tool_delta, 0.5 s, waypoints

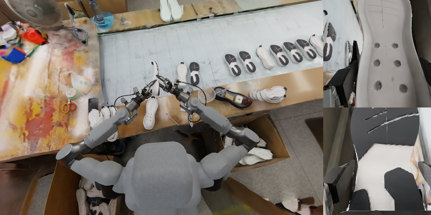R -35 854 537, -81 0 59, 0 100 0, 86. L -37 852 501, 69 -1 72, -2 -100 1, 75. Camera 1119, 0 93 37, 100 0 0

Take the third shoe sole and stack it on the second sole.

R564531455477502484504 L496478448523494520478
